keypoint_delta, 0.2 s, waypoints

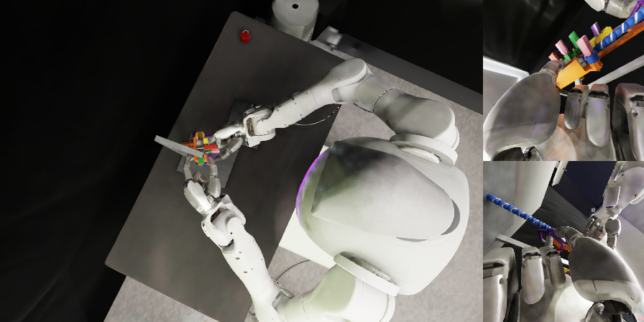R -101 952 104, -47 26 -84, 80 -27 -53, 11, tips -48 -77 195, -45 -94 194, -29 -70 100, -9 -76 95, 8 -85 85. L -120 802 82, 12 19 97, -99 3 12, 33, tips -47 76 195, -46 118 195, -23 78 97, -4 79 90, 17 85 83. Camera 1089, 0 100 9, 100 0 0

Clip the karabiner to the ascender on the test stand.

R507500494496503506477510516t500500500i500500500 L500500500532499496467501504t500500500m500500500
